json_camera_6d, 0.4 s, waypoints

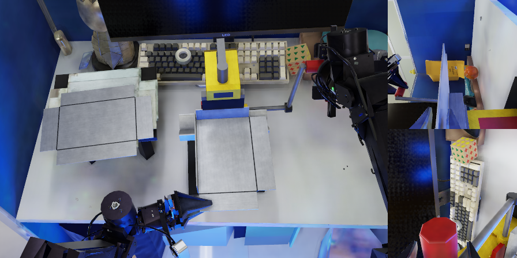R 257 -128 870, 2 -32 95, 6 95 32, 40. L 27 160 908, 98 -20 5, 6 52 85, 13. Camera 1011, -7 -52 -85
{"right": {"position": [0.257, -0.128, 0.870], "rotation": [0.998, -0.052, -0.042, 0.062, 0.945, 0.320], "gripper": 0.040}, "left": {"position": [0.027, 0.160, 0.908], "rotation": [0.201, 0.832, -0.517, 0.061, 0.516, 0.854], "gripper": 0.013}}

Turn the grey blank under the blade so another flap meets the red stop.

{"right": {"position": [0.257, -0.128, 0.870], "rotation": [0.998, -0.051, -0.042, 0.061, 0.945, 0.322], "gripper": 0.041}, "left": {"position": [0.038, 0.177, 0.892], "rotation": [0.294, 0.805, -0.515, 0.069, 0.519, 0.852], "gripper": 0.000}}
